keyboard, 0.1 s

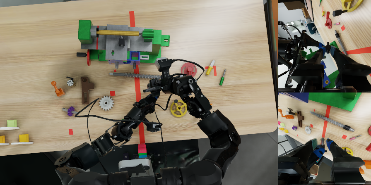R 49 1347 136, -49 87 8, 85 46 26, 26. L 55 1355 104, 59 43 68, -43 88 -18, 13. Camera 1470, 0 100 8, 100 0 0

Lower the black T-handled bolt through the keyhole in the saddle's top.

R> d4 r7 s1 L> x13
